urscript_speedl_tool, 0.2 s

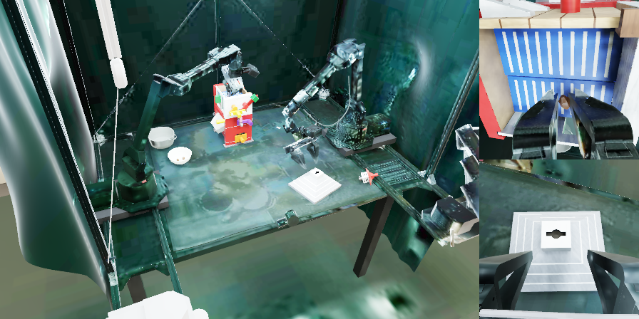R 273 841 1044, 44 71 -55, -78 0 -62, 54. L -42 710 1346, -10 97 22, 37 24 -90, 10. Camera 936, 0 62 78, 100 0 0

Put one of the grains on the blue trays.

speedl(in_tool([0.000, 0.000, 0.000, 0.00, 0.00, 0.00]), a=5) # right
rq_move(1) # right
speedl(in_tool([0.001, 0.002, 0.002, 0.00, 0.00, 0.00]), a=5) # left
rq_move(255) # left
